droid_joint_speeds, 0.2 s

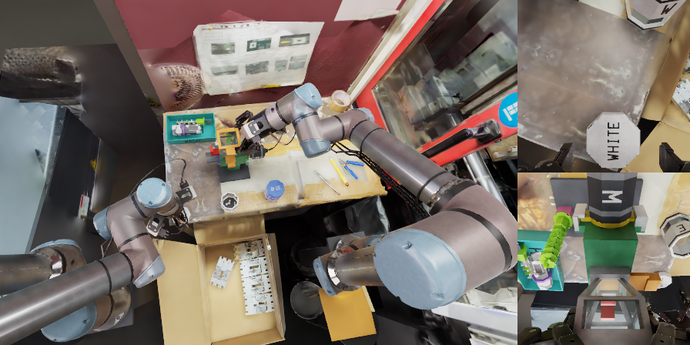R joints 101 -85 115 -130 -47 -75, 439 -41 227, -1 71 -71, -100 -1 -1, 69. L joints 23 -95 139 -135 -90 -176, 259 185 54, 0 0 -100, -94 -35 0, 88. Camera 63 10 982, 32 -15 -94, -17 -98 10

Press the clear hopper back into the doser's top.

[-0.02, -0.03, 0.01, 0.04, 0.00, -0.02, 0.00, 0.00, 0.00, 0.00, 0.00, 0.00, 0.00, 0.00]
